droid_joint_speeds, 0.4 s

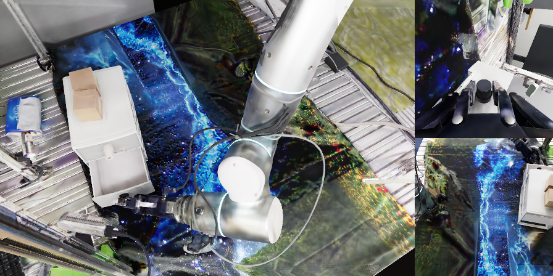R joints 43 -51 -3 106 -85 28 49, 695 216 69, 68 -59 -44, 49 -9 87, 26. Camera 614 504 895, -24 -39 -89, -88 47 3

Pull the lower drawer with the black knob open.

[0.03, -0.05, 0.02, -0.09, 0.06, -0.03, -0.05, 1.00]
